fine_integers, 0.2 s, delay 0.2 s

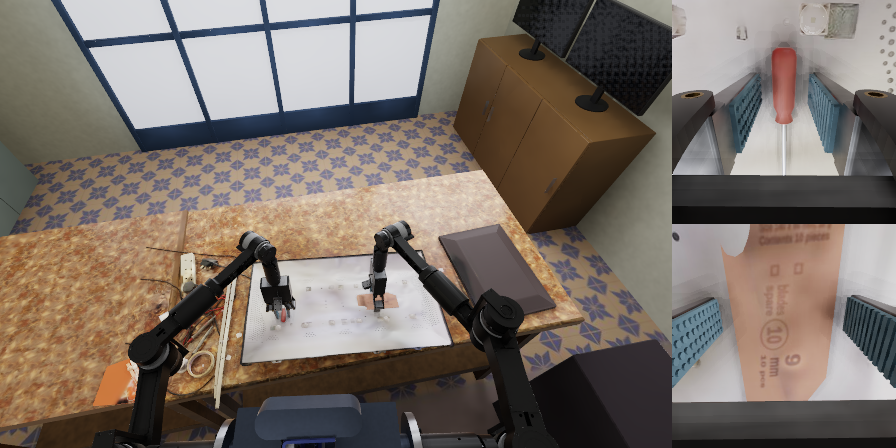R 521 -186 28, -9 0 -100, 99 6 -9, 78. L 471 158 47, -10 1 -100, -6 100 1, 34. Camera -41 -50 1195, 63 0 -78, -3 -100 -2
52052,-18599,2795,-21077,-22400,879,7841,47138,15781,4674,960,-30446,-159,3359

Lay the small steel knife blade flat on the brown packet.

52231,-18930,7087,-21169,-22352,746,8000,48255,17060,8745,926,-30665,-168,235
